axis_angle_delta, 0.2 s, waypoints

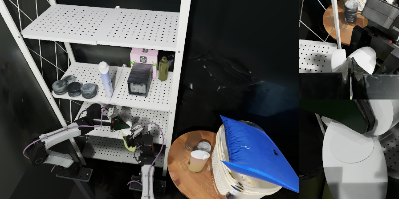R 194 -76 209, 58 81 -4, 81 -58 -1, 48. L 198 -81 290, 14 -98 -11, -99 -14 0, 0. Camera -445 -310 1234, 67 11 -73, 16 -99 0

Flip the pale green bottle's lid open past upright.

right position: 0.0 0.0 0.0; gripper: 0.4
left position: 1.1 0.0 0.4; rotation: 0.07 -0.48 0.88 1.3
